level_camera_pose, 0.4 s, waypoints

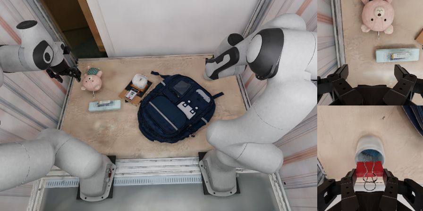R 317 824 737, 0 92 40, -100 0 -1, 48. L -475 716 549, 0 100 0, 100 0 3, 85. Camera 951, -2 88 48, 100 2 0
R579706434500592540400500499048 L381679387500600500600500503085

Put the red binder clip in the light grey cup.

R579710434500591542400500499009
